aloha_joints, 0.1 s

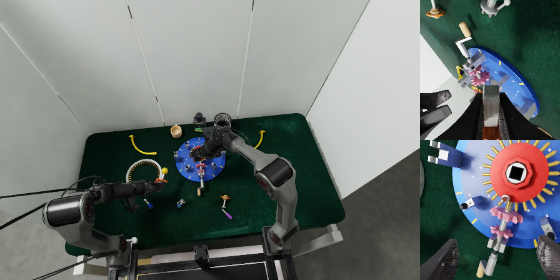R joints 32 110 -80 17 50 7, 339 -37 142, 11 35 -93, 29 -91 -30, 71. L joints 6 92 -22 -84 54 -87, 231 156 114, 25 -78 -57, 36 62 -69, 12. Camera -141 -42 1051, 53 -3 -85, -8 -100 -1
[0.099, 1.610, -0.377, -1.458, 0.935, -1.519, 0.12, 0.561, 1.911, -1.388, 0.296, 0.876, 0.119, 0.71]

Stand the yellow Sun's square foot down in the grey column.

[-0.179, 1.714, -0.461, -1.495, 0.926, -1.470, 0.01, 0.523, 1.823, -1.257, 0.508, 0.939, 0.220, 0.68]
